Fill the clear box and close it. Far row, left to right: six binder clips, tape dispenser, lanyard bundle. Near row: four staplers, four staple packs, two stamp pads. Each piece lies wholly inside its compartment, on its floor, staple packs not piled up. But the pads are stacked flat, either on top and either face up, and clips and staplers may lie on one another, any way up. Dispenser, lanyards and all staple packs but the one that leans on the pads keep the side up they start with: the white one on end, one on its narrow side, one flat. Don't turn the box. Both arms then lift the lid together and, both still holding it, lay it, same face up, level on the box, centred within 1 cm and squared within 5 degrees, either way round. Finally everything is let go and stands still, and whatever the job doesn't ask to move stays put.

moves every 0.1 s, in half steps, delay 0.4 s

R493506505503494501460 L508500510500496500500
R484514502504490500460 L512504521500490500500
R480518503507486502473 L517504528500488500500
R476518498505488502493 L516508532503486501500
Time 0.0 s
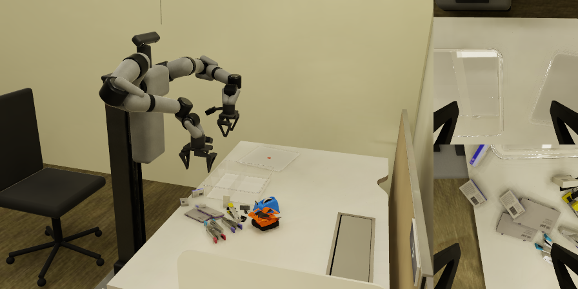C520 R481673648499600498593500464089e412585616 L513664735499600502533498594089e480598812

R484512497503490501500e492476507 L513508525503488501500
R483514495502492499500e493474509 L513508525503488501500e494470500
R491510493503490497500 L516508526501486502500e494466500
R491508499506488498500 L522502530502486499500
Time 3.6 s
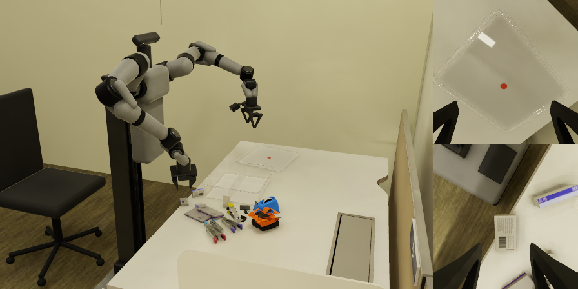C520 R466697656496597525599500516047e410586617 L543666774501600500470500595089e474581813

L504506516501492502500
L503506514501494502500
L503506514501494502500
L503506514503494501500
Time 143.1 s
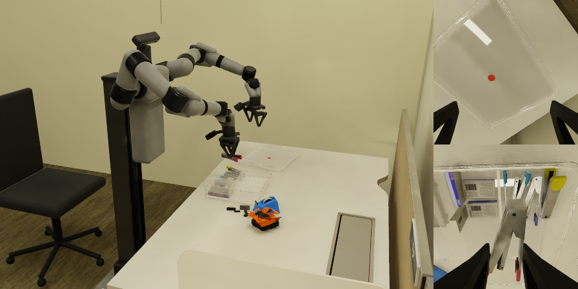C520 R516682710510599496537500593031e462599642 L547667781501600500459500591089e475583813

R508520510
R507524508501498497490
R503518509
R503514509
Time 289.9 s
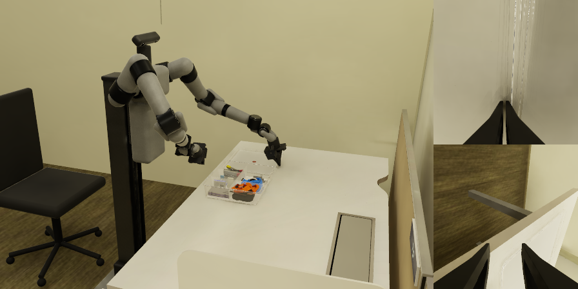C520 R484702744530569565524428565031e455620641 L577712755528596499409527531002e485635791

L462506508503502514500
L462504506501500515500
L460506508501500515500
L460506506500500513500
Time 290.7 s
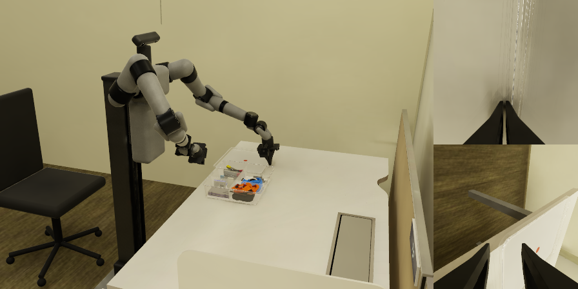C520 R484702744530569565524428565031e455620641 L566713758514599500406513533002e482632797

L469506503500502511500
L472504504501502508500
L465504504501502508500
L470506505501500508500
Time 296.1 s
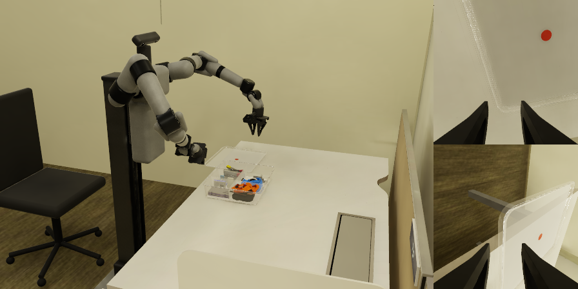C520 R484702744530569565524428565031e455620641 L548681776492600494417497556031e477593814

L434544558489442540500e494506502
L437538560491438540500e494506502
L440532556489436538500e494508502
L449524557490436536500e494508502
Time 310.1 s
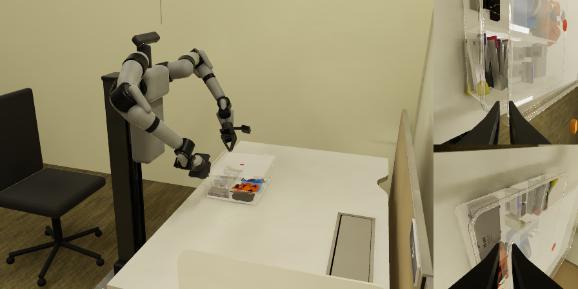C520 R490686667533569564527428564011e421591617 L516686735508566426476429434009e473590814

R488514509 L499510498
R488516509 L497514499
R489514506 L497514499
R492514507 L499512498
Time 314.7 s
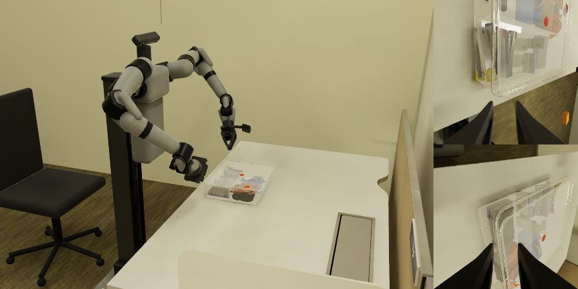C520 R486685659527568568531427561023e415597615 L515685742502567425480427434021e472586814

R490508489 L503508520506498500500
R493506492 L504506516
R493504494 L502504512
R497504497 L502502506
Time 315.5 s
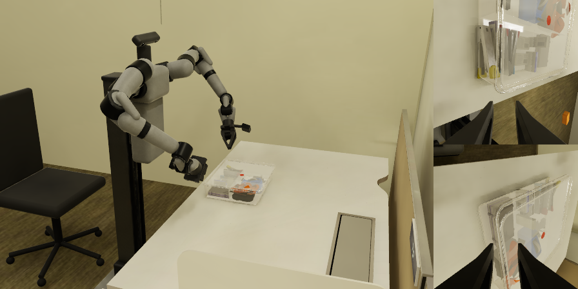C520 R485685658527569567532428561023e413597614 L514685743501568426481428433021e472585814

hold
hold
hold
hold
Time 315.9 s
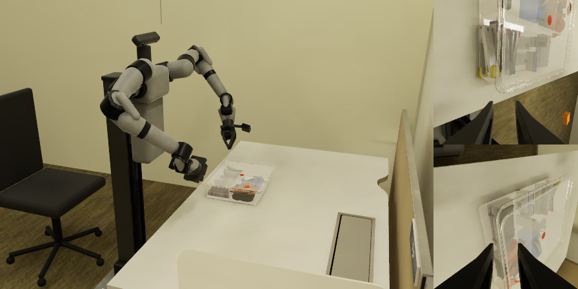C520 R485685658526569567532428561023e413597614 L514685743501568427481428433021e472585814

hold
hold
hold
hold
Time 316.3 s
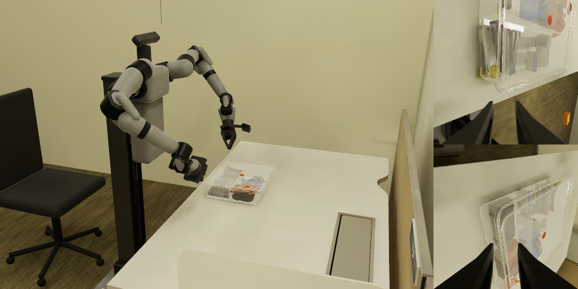C520 R485685658526569567532428561023e413597614 L514685743501568427481428433021e472585814

hold
hold
hold
hold
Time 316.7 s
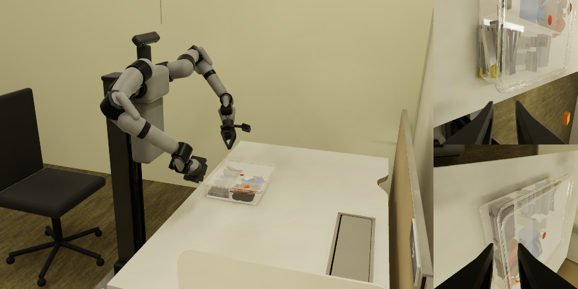C520 R485685658526569567532428561023e413597614 L514685743501568427481428433021e472585814

done
